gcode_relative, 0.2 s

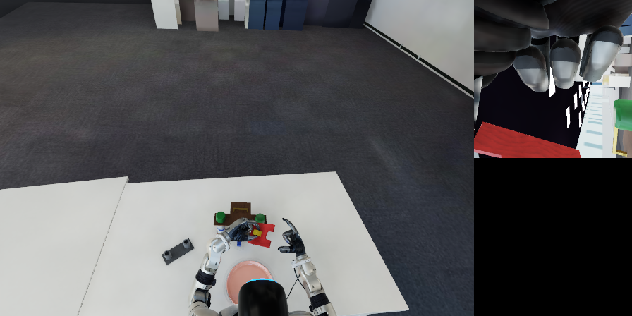R 303 -122 252, 15 95 27, -95 21 -22, 83, tips -25 -42 123, -24 -152 118, -1 -82 78, 13 -84 73, 29 -89 66. L 306 -38 257, -28 -95 -9, 89 -30 35, 17, tips 22 76 131, 19 105 130, 20 80 82, 32 83 75, 44 86 63. Camera -127 66 1125, 68 -3 -73, -1 -100 3

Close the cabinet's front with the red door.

T1 G91 G1 X-1.1 Y-4.8 Z2.8 A0.0 B0.0 C0.0 S85.6
T2 G91 G1 X3.0 Y2.0 Z-5.0 A10.1 B-9.1 C1.5 S0.0
